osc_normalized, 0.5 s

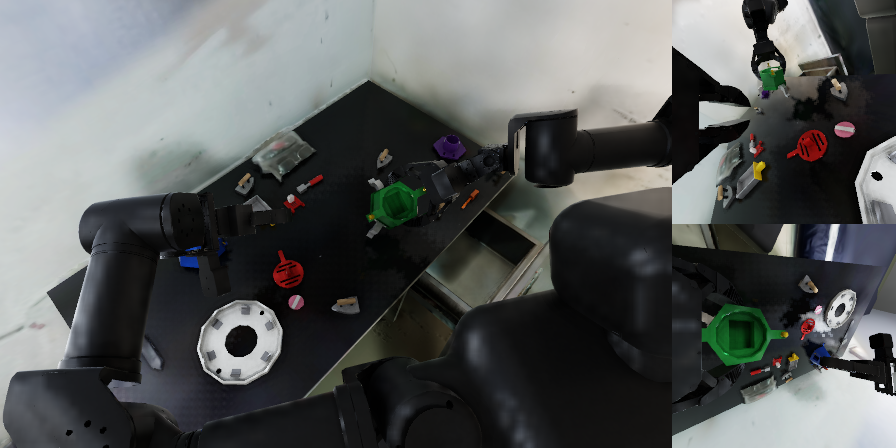R 423 92 106, 18 69 -70, 83 28 49, 84. L 417 335 148, 34 -75 -56, 47 66 -59, 23. Camera -29 326 767, 54 -12 -83, -21 -98 1

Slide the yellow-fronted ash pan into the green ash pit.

[0.034, 0.110, -0.053, 0.029, 0.485, -0.274, 0.10, 0.000, 0.000, 0.000, 0.000, 0.000, 0.000, 0.50]
